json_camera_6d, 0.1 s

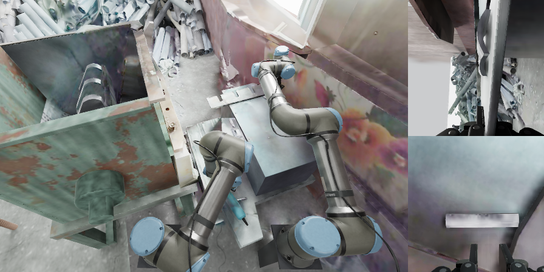R 470 -300 1304, 10 57 81, -70 -54 47, 26. L 135 -5 1183, -7 -81 59, 7 58 81, 7. Camera 920, -3 -62 -79
{"right": {"position": [0.470, -0.300, 1.304], "rotation": [-0.710, 0.613, -0.347, -0.697, -0.544, 0.467], "gripper": 0.026}, "left": {"position": [0.135, -0.005, 1.183], "rotation": [0.995, -0.098, -0.010, 0.065, 0.584, 0.809], "gripper": 0.007}}

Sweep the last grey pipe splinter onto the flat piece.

{"right": {"position": [0.472, -0.297, 1.307], "rotation": [-0.710, 0.612, -0.348, -0.697, -0.541, 0.470], "gripper": 0.027}, "left": {"position": [0.135, -0.005, 1.183], "rotation": [0.995, -0.100, -0.009, 0.066, 0.584, 0.809], "gripper": 0.000}}
